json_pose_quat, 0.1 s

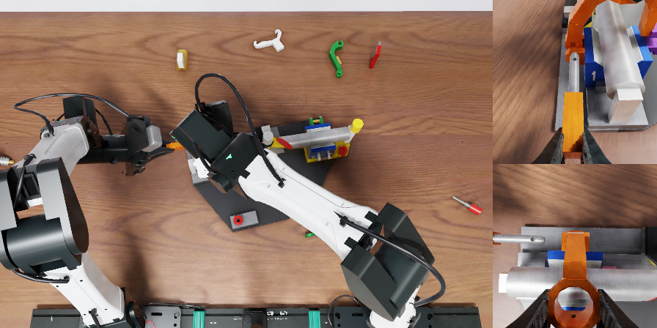R 339 76 126, 48 11 -87, 22 -97 0, 30. L 360 192 79, 22 -84 -49, -97 -22 -5, 12. Camera 41 24 908, 32 0 -95, 0 -100 0
{"right": {"position": [0.339, 0.076, 0.126], "rotation": [0.030, -0.960, -0.108, -0.255], "gripper": 0.030}, "left": {"position": [0.360, 0.192, 0.079], "rotation": [0.296, 0.668, -0.549, 0.406], "gripper": 0.012}}

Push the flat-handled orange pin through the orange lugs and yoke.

{"right": {"position": [0.339, 0.076, 0.123], "rotation": [0.031, -0.961, -0.108, -0.254], "gripper": 0.000}, "left": {"gripper": 0.000}}
